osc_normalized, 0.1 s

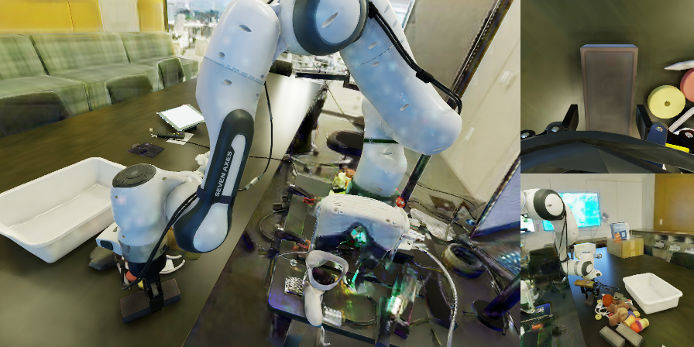R 452 357 26, -2 1 -100, 74 -67 -2, 63. Camera 181 650 622, 17 -84 -52, -95 -28 14

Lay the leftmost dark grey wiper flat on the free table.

[0.003, 0.002, 0.000, 0.000, 0.000, 0.000, 0.49]
